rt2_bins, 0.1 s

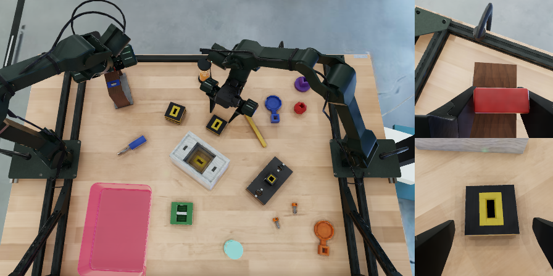R 143 -50 42, -52 33 -79, 52 85 1, 65. L 278 308 129, 50 18 -85, 34 -94 0, 34. Camera -226 -8 932, 31 0 -95, 0 -100 -1

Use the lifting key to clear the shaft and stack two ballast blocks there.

0 128 128 128 128 128 128 45 127 128 133 128 128 128 255
